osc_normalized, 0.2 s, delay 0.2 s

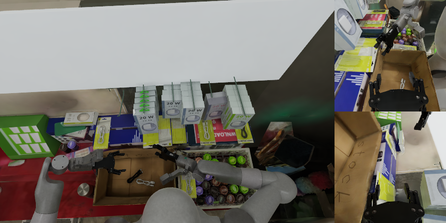R 366 71 288, 49 82 -28, 32 13 94, 60. L 293 233 366, 12 -86 -49, -99 -14 0, 70. Camera 71 11 1237, 49 -1 -87, -5 -100 -2

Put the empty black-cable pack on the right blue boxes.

[0.001, 0.002, 0.000, 0.000, 0.000, 0.000, -0.71, 0.000, 0.000, 0.000, 0.000, 0.000, 0.000, -1.00]
